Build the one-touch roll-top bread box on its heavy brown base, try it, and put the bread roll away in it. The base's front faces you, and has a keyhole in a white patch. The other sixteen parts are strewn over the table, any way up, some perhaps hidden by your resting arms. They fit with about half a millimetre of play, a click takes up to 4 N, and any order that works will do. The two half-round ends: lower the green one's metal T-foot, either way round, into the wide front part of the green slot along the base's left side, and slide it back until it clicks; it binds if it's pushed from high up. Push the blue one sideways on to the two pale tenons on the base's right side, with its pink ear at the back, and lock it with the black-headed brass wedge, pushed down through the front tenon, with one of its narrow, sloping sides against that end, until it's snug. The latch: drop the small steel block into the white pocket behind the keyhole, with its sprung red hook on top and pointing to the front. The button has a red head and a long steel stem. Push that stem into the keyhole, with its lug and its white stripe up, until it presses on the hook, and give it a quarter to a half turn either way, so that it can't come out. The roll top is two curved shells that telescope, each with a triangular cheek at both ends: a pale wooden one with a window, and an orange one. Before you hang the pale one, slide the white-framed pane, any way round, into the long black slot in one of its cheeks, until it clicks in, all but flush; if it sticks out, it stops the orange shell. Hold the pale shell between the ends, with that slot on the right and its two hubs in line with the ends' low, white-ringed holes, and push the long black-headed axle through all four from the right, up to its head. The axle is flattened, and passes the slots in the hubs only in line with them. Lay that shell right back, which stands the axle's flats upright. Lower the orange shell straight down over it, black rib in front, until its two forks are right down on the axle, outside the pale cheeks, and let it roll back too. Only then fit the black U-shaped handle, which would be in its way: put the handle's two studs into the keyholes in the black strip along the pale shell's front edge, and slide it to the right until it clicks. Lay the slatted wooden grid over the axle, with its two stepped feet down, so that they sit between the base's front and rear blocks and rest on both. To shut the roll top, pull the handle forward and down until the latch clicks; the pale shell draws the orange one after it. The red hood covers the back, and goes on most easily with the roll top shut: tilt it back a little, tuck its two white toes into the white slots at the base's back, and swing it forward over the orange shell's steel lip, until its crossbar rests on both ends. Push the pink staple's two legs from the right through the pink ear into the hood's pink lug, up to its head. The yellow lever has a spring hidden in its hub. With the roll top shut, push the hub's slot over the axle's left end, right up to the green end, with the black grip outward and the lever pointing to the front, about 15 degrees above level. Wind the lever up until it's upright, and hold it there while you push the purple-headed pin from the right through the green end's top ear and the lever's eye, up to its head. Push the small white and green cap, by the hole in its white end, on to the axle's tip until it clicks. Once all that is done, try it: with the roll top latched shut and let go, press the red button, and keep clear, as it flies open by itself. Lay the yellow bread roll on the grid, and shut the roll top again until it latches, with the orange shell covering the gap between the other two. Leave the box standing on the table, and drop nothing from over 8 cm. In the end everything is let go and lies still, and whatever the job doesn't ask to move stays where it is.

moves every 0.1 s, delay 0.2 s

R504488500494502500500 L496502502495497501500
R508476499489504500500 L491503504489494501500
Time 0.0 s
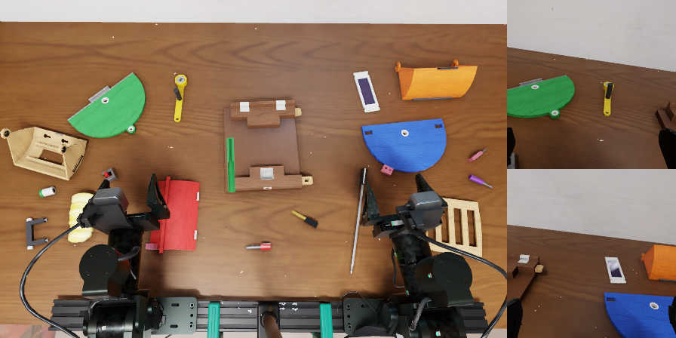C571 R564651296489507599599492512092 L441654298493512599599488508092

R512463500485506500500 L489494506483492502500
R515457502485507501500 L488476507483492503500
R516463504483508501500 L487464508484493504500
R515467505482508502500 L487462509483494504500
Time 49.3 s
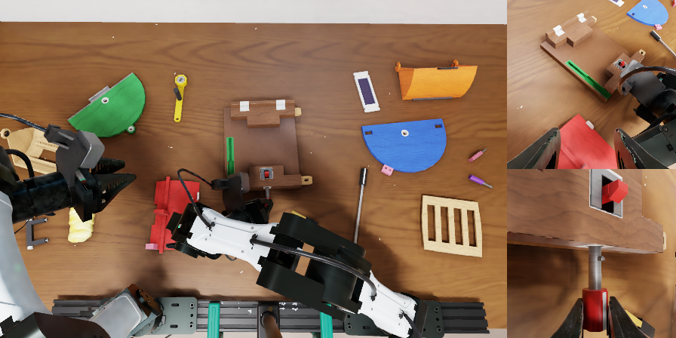C571 R509690293558563552572431504014 L446639296570555545565478427035

R502501498
R502500498
R502500498
R502500502
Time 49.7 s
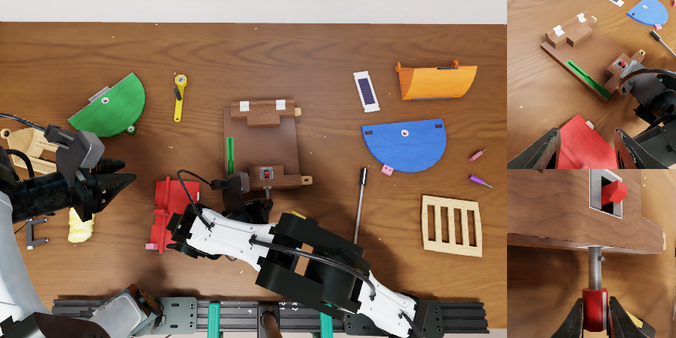C571 R509691294558562553572430503014 L446639296570555545565478427035

R502500505
R501500507
R500500510
R499500512
R499500514
R499500513
R498500513
R498500514
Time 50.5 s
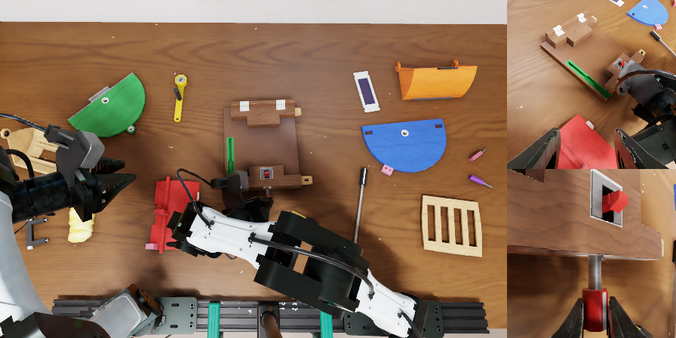C571 R509691295558561554570429504014 L446639296570555545565478427035

R498500513
R498500510
R498500508
R498500508
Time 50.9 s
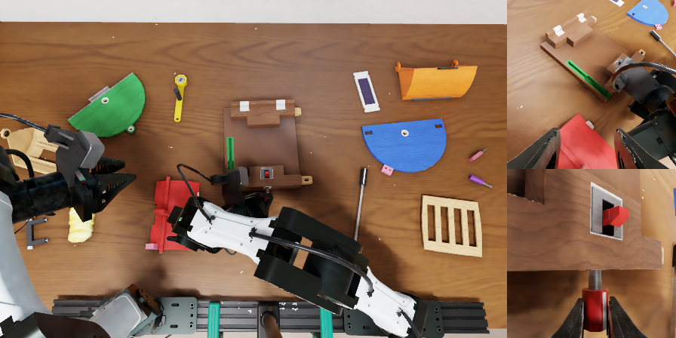C571 R509691297559560554570429504014 L446639296570555545565478427035

R498500508
R498500508
R498500505
R499500502
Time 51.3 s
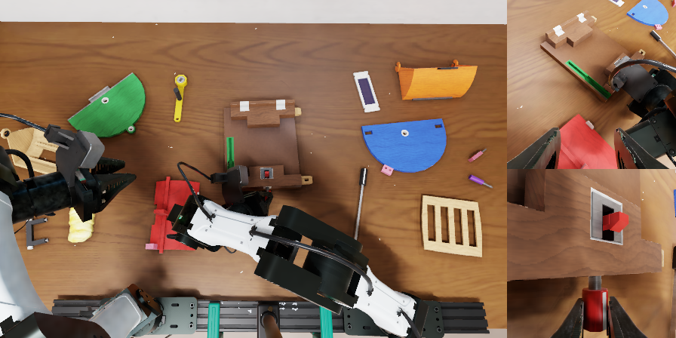C571 R509691298559560554570429504014 L446639296570555545565478427035

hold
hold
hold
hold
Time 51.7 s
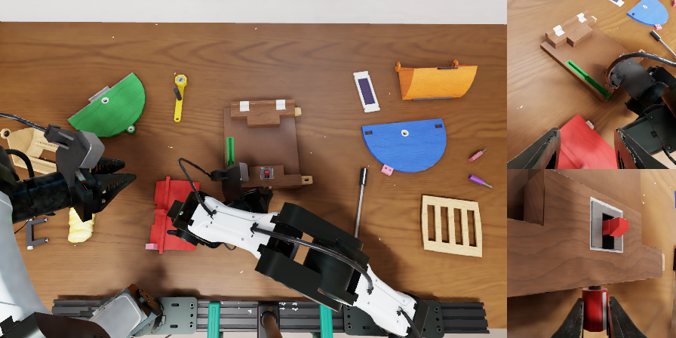C571 R509691299559561553570429504014 L446639296570555545565478427035

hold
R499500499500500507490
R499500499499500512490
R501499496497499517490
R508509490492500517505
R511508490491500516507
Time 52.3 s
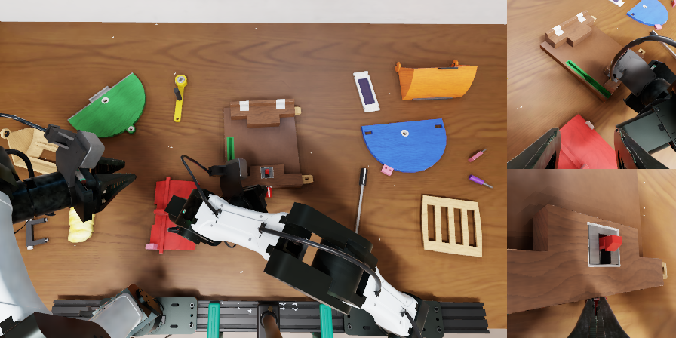C571 R506689301551564557578437501001 L446639296570555545565478427035

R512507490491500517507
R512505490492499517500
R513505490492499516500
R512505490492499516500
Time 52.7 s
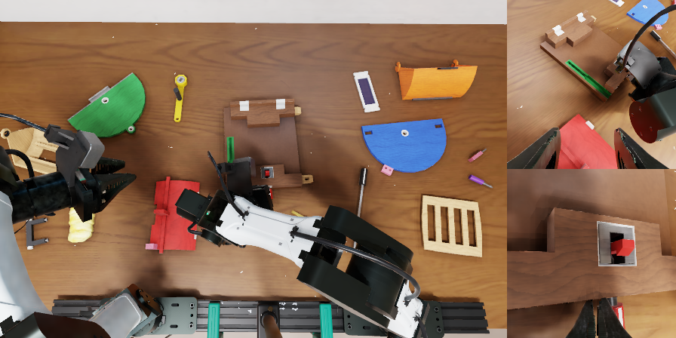C571 R505690301534575557591458502003 L446639296570555545565478427035

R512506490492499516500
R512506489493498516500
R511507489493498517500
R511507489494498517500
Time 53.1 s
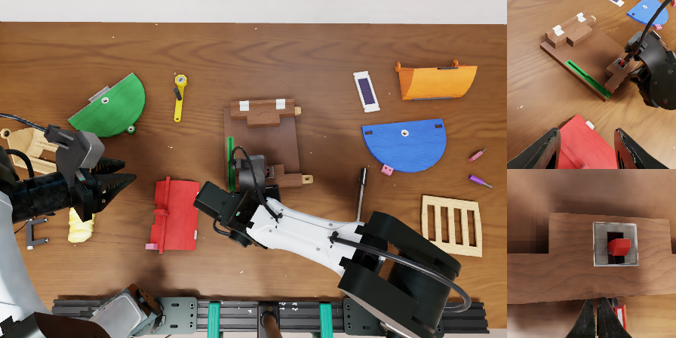C571 R505689301516582555598480503003 L446639296570555545565478427035

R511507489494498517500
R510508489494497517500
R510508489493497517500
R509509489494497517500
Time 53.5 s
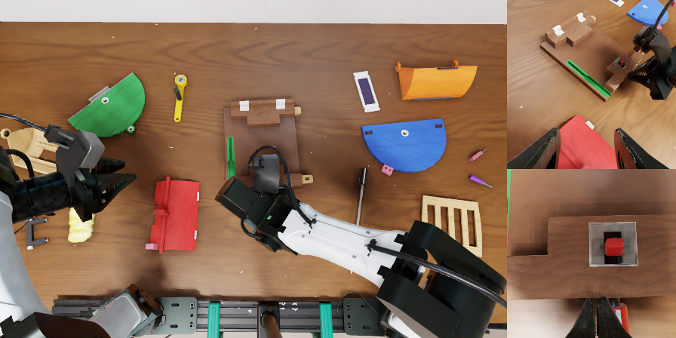C571 R505689301496584555600503503003 L446639296570555545565478427035

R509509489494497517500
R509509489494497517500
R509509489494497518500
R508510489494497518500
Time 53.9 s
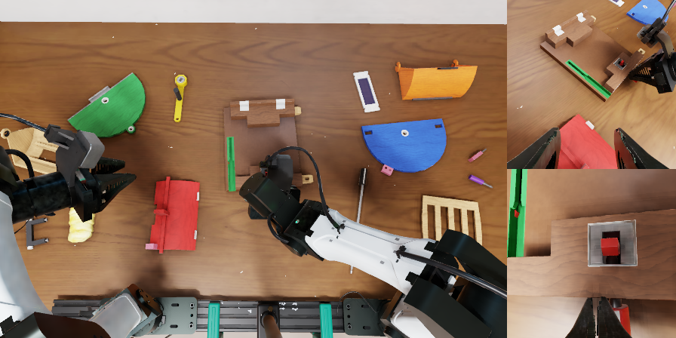C571 R505689301476581554597526504003 L446639296570555545565478427035

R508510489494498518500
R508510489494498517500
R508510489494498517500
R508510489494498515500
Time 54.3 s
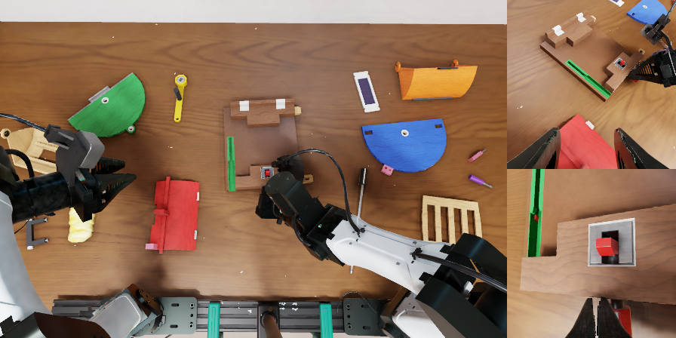C571 R506688301457574552588547506003 L446639296570555545565478427035

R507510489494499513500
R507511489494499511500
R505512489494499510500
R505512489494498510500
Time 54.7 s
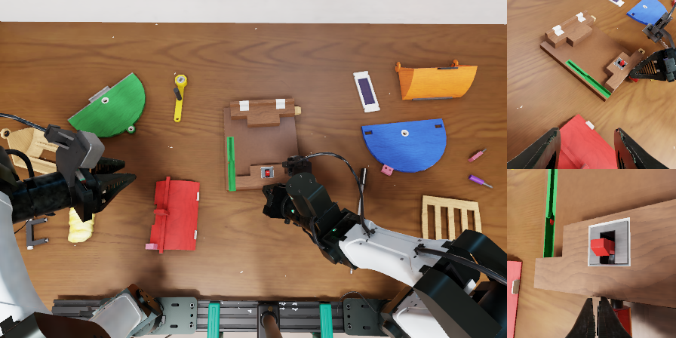C571 R506688302445566552579561506003 L446639296570555545565478427035

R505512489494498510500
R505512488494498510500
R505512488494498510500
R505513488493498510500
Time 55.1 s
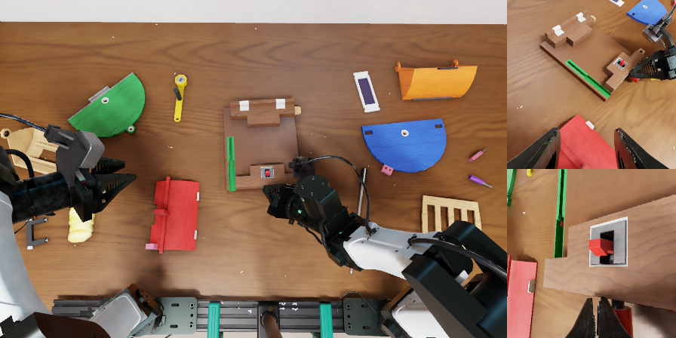C571 R506687302436557552569572507004 L446639296570555545565478427035

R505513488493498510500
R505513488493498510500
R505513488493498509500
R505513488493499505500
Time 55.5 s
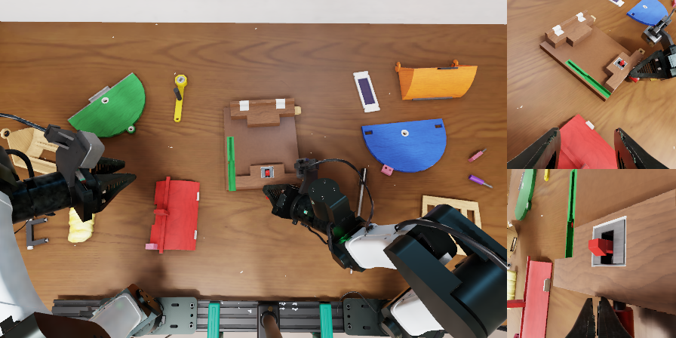C571 R506687302429549551560580507004 L446639296570555545565478427035

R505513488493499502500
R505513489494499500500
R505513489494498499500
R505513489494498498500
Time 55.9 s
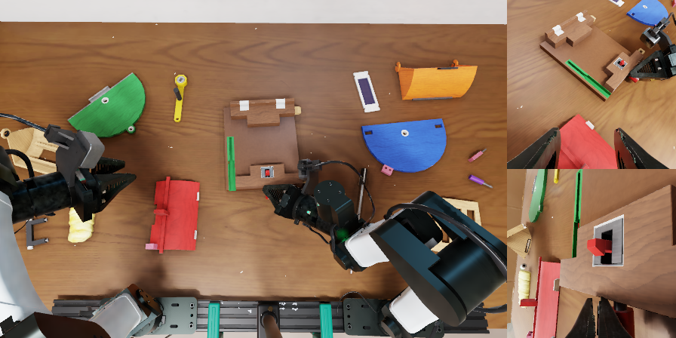C571 R506687302425542551552585506004 L446639296570555545565478427035

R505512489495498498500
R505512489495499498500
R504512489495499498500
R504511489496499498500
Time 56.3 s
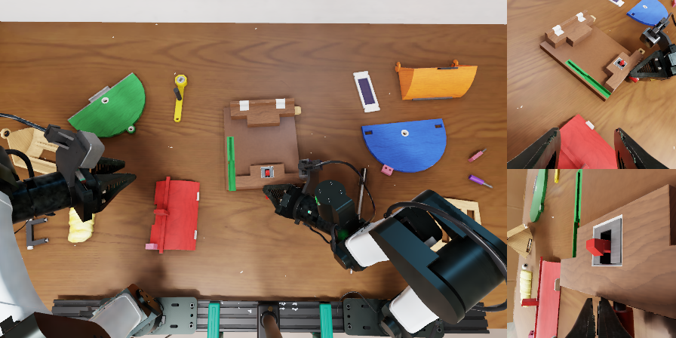C571 R506687302425542550552585506004 L446639296570555545565478427035

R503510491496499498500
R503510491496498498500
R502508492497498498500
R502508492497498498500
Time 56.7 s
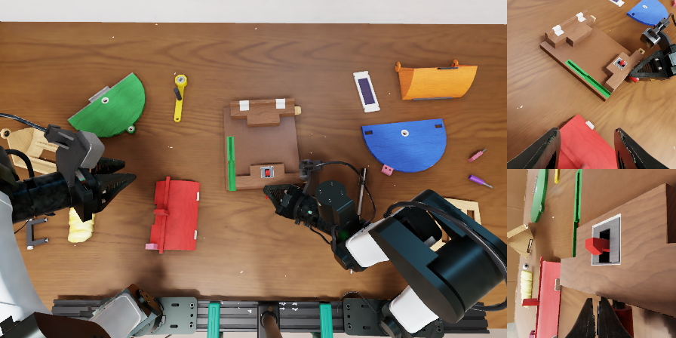C571 R506687301425542550551586505004 L446639296570555545565478427035

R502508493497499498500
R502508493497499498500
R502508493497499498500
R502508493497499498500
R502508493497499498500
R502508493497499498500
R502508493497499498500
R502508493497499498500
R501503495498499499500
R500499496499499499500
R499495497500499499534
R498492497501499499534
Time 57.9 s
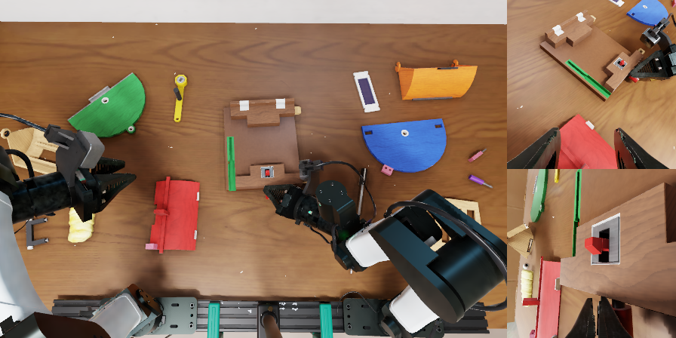C571 R506687301424542550551586505004 L446639296570555545565478427035

R503499496501503495517
R509508494501506491500
R511509492502507489500
R513510491503507488500
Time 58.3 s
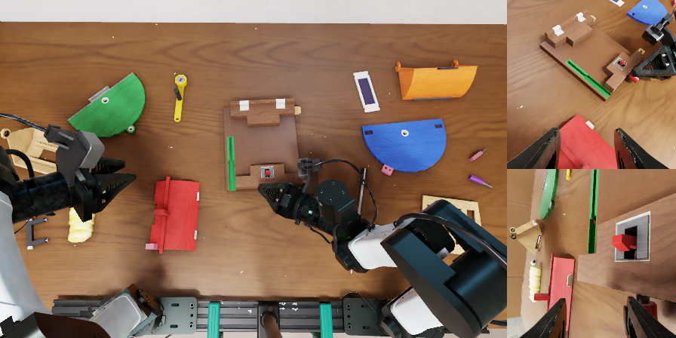C571 R505683300423540549550586507036 L446639296570555545565478427035

R512510493502506490500
R512511493501506490500
R511511492501506489500
R510511491501505490500
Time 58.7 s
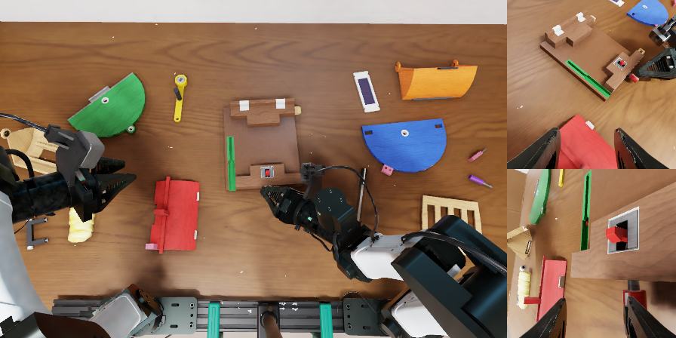C571 R507683299429544555556583507036 L446639296570555545565478427035

R502496496506503494500
R496485501509502497500
R496485500508502498500
R494485501507500500500
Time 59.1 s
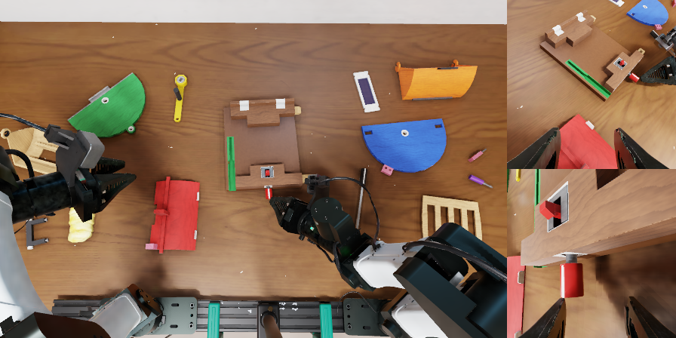C571 R513691295440556557568574499037 L446639296570555545565478427035

R491484503506499502500
R490484503505498503500
R489484502505497503500
R488484502505497503500
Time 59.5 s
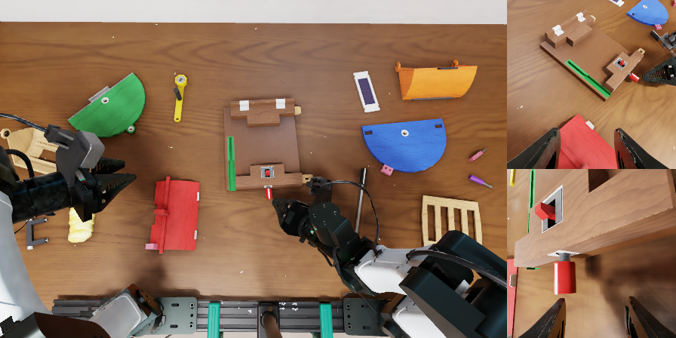C571 R515691294444557560570571498037 L446639296570555545565478427035

R488485502505497504500
R490485504504498504500
R492487504503498504500
R493490504503499503500
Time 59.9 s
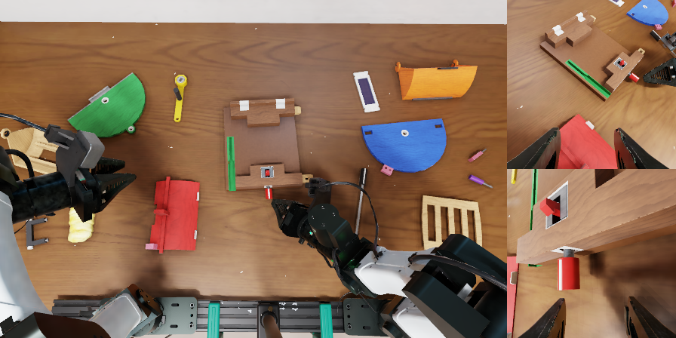C571 R514691294444557560571571500037 L446639296570555545565478427035

R494494503
R494495502
R496497502
R497498502
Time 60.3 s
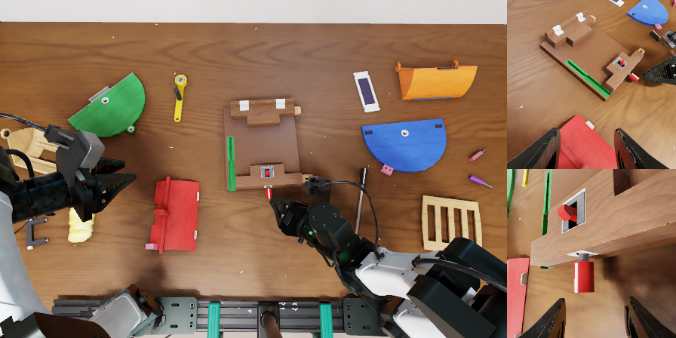C571 R513688294442554561569572502037 L446639296570555545565478427035

hold
hold
hold
hold
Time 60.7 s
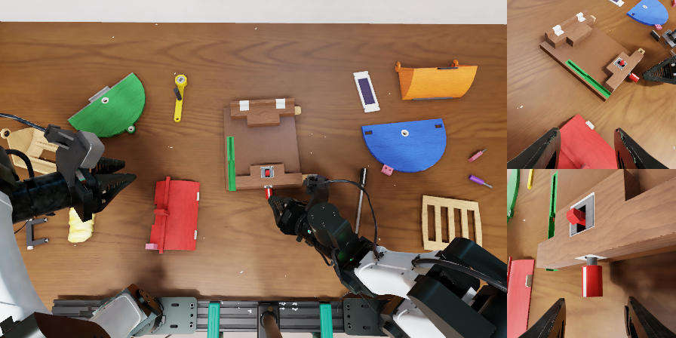C571 R512687295441553561569573503037 L446639296570555545565478427035

hold
hold
R500502499
hold
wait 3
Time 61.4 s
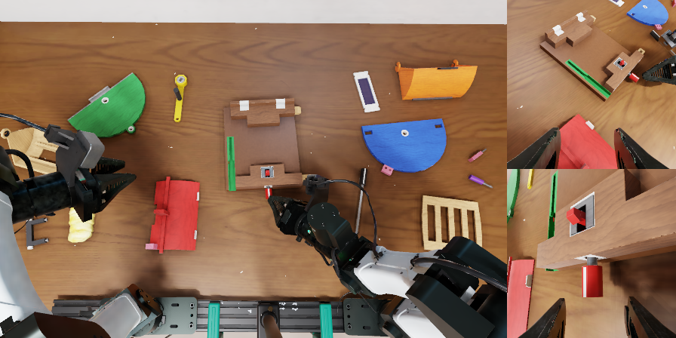C571 R512688295441553561569573503037 L446639296570555545565478427035

R501501501499500501500
R501501502499500503500
R500501502499500504500
R501503502499500503500
R502504501498501503500
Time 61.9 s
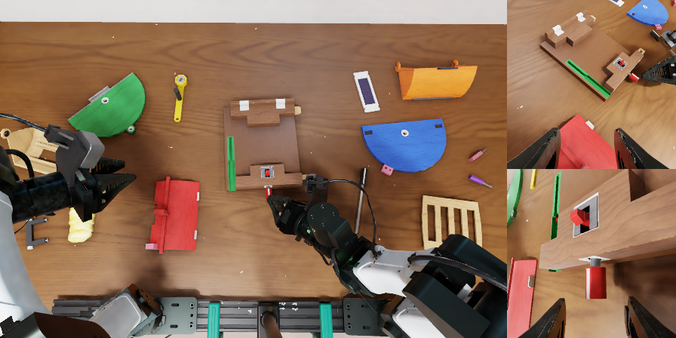C571 R511687296440551562567574504037 L446639296570555545565478427035

R503504501498501503500
R503505501498501503500
R503506501498501502500
R500508501
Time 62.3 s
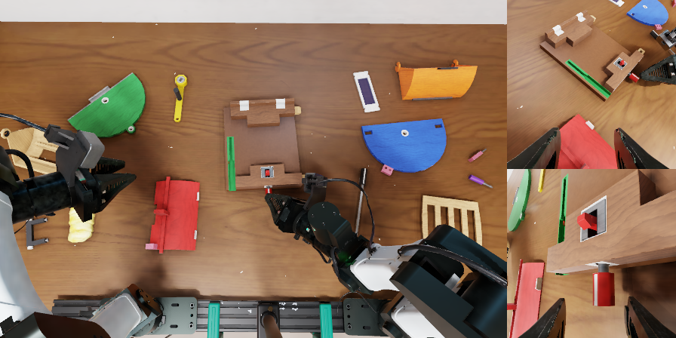C571 R510687297438548562564577505037 L446639296570555545565478427035

R498508502
R498505503
R497503504
R497503504
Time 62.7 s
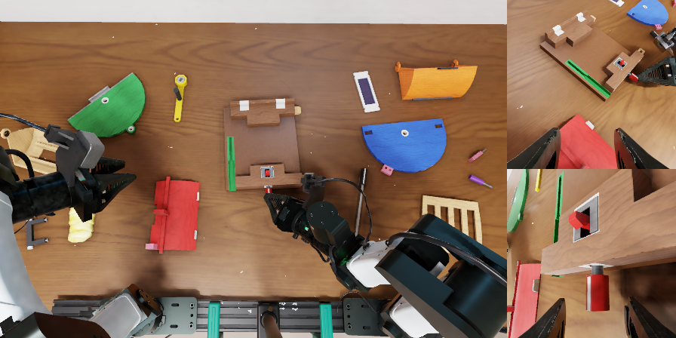C571 R509689297438548561563577504037 L446639296570555545565478427035

R497504504
R497505504
R497504504
R497504504
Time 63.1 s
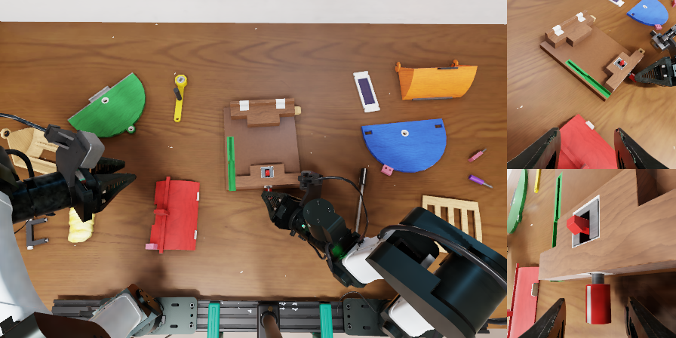C571 R508690299438548561563578503037 L446639296570555545565478427035

R499502502
hold
hold
hold
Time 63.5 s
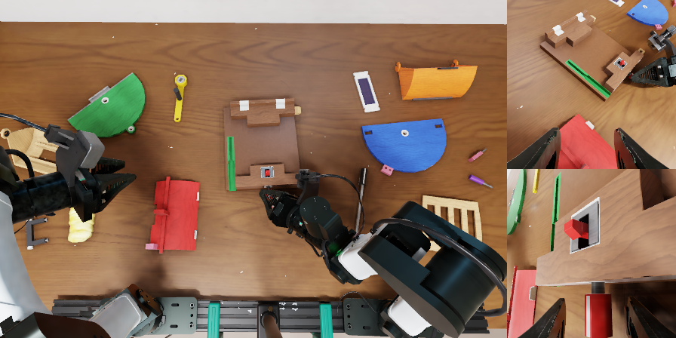C571 R507691300438548561563578503037 L446639296570555545565478427035

R501501500500499500470
R501501500500499500470
R501501499499499500487
R500499499500499500493
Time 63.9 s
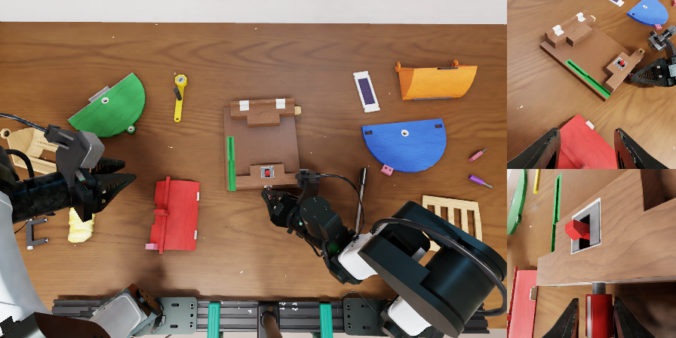C571 R507691300438548562563578503020 L446639296570555545565478427035

R500499499500499500493
R500499499500499500494
R500499500
hold
R499499500500499498490
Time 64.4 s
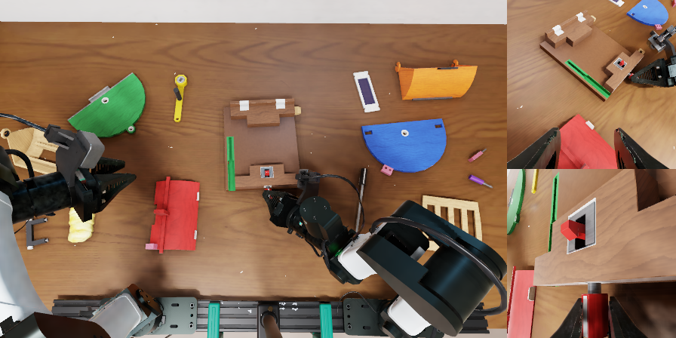C571 R507691300438549561563577503014 L446639296570555545565478427035

R499500501
R499499502501500498490
R499499502
R499499502501500498490
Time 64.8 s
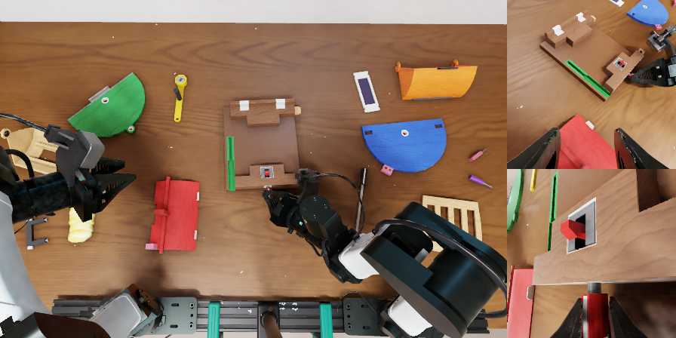C571 R507691300438550561564577503014 L446639296570555545565478427035

R499499503501501497490
R499499503501501497490
R500499504501501497490
R499499504
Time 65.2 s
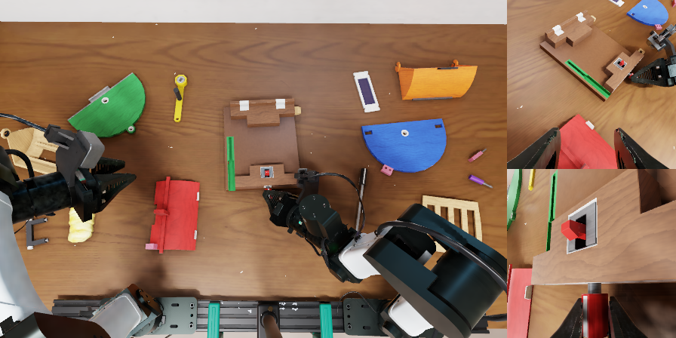C571 R507691300438551560566575503014 L446639296570555545565478427035

R499499503
R499499504501501498490
R499499504501501497490
R499499504501501497490
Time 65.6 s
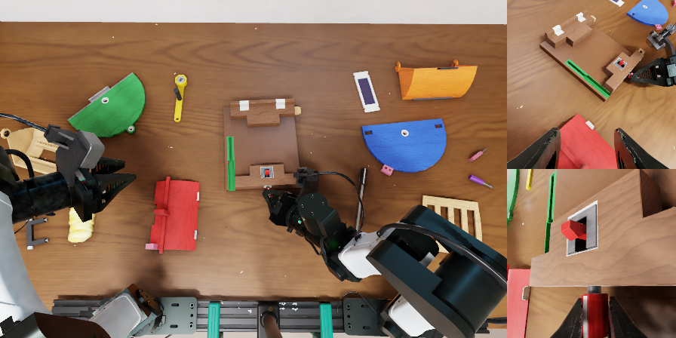C571 R507691300439552560567574504014 L446639296570555545565478427035

R499499503
R499500503
R499499502
R500500502501501495490
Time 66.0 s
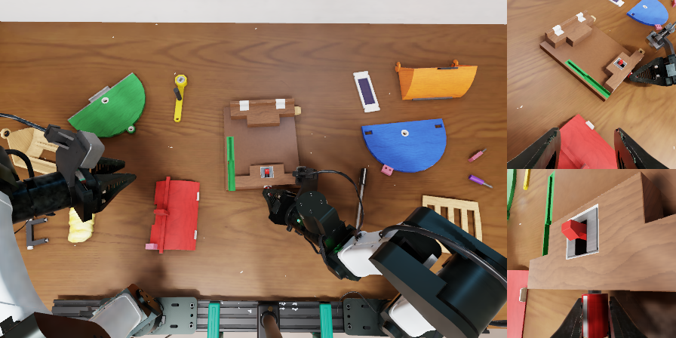C571 R507691301440553560568573504014 L446639296570555545565478427035

R500500502501501492490
R500500501501501490490
R500500501502501489490
R500500501502500489490
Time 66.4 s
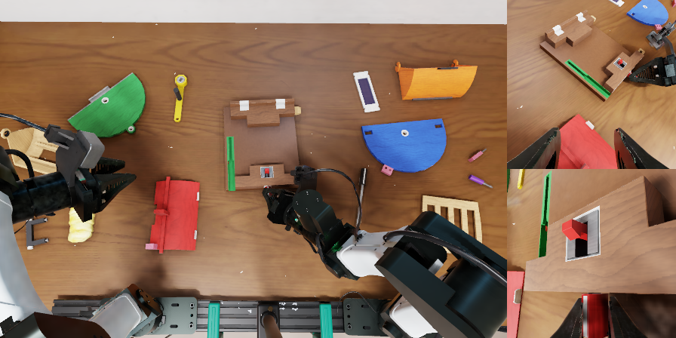C571 R507691301443556560572570503014 L446639296570555545565478427035

R500500501502500489490
R500500500502500489490
R500500500502500489490
R500500500502500489490
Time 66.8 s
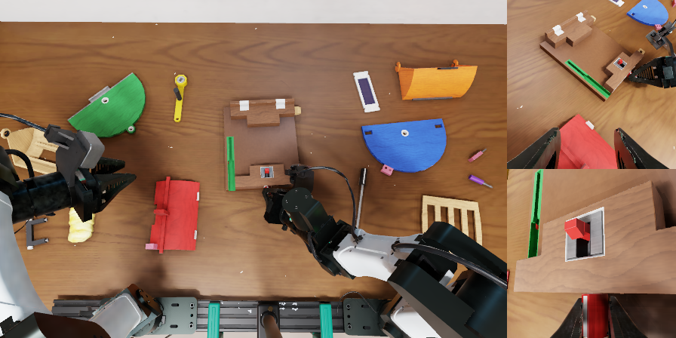C571 R507691301452563561581559503014 L446639296570555545565478427035

R501500500502500489490
R500500500502500490490
R500500500502500490490
R501501500502500489490
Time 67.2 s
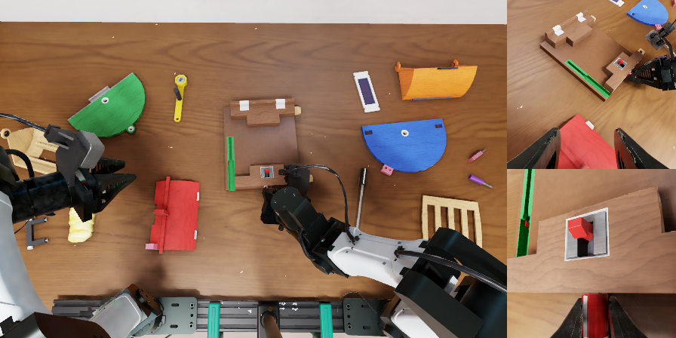C571 R507691301460568562587548503014 L446639296570555545565478427035

R500500500501499489490
R500500500501499493490
R500500500501500497490
hold
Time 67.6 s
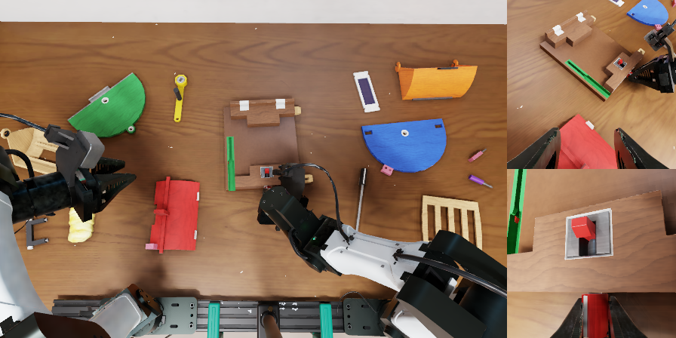C571 R508692301467572562592538504014 L446639296570555545565478427035

hold
hold
R500501500501501494490
R500501499502501489490
R500501500502501485490
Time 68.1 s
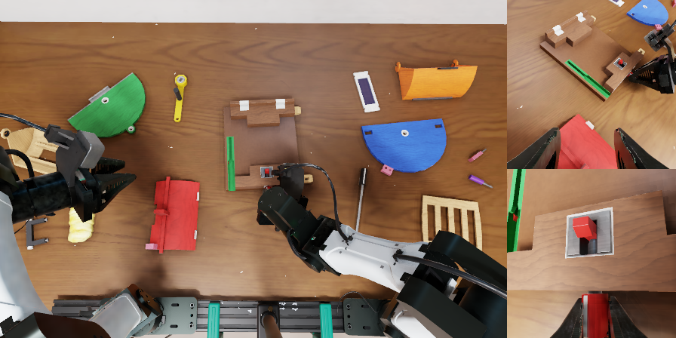C571 R508692301469572562593536505014 L446639296570555545565478427035

R501501502503501484490
R501501502503501483490
R501501503503501483490
R501501503503501482490
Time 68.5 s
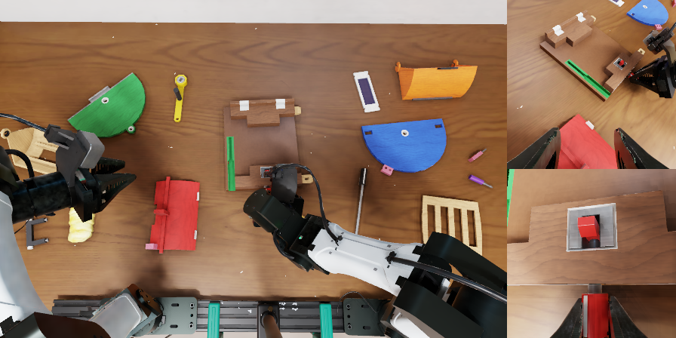C571 R508692300480576562597522504014 L446639296570555545565478427035

R501501503503501483490
R501501503503501483490
R501501503503501483490
R501501503503501482490
